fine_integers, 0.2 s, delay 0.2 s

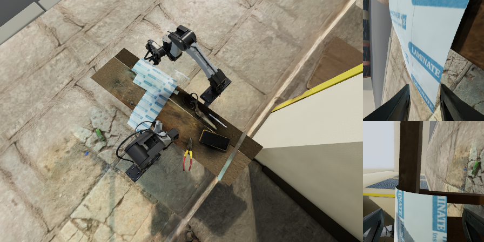R 462 -156 -9, 19 98 0, 8 -2 -100, 92. L 130 183 19, 81 18 -56, -48 -35 -80, 38. Camera -110 132 1077, 12 -14 -98, -72 -69 1
46154,-15609,-858,-15771,895,-2111,9232,12956,18253,1852,-19679,12151,-8761,3778

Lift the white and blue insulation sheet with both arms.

46763,-14581,225,-15764,1053,-2243,9310,13577,17985,1798,-19623,12317,-8955,3756
